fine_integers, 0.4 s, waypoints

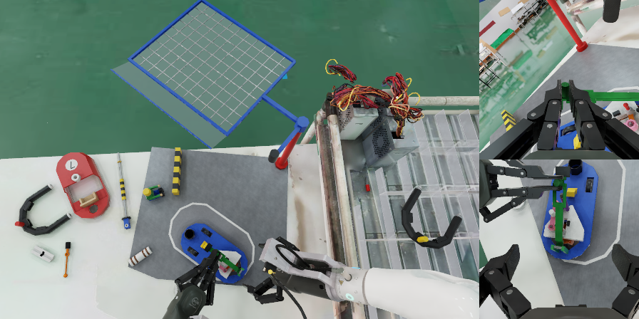R 449 -34 149, 11 63 -77, 90 -39 -19, 100. L 470 56 137, 88 -46 -14, -45 -68 -58, 8. Camera 447 23 918, 34 -3 -94, 3 -100 4
44936,-3422,14916,-21830,-13248,-6040,9965,47024,5560,13716,-19561,12145,-19913,843

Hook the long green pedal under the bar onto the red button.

44932,-3432,14879,-21954,-13315,-5953,9979,46817,5318,13439,-20309,11818,-20288,0
